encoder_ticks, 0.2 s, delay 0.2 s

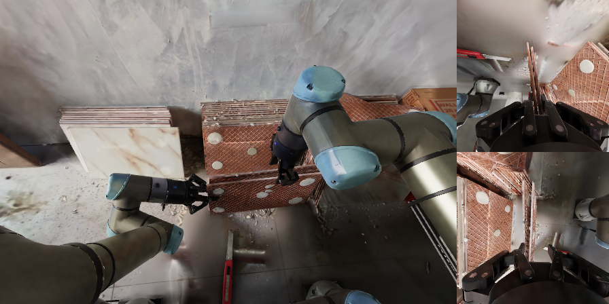R joints 97 -103 103 -88 -90 -87, 366 -130 324, -5 0 -100, -100 -7 5, 58. L joints 65 -74 143 -201 -142 42, 362 53 164, 3 -88 -47, 100 4 -1, 21. Camera 128 49 869, 49 -7 -87, -8 -100 4
3152,881,3216,1051,1026,1063,58,2783,1210,3677,-235,429,2528,21

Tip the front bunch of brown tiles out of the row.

3152,881,3216,1051,1026,1063,59,2765,1195,3708,-280,450,2509,0
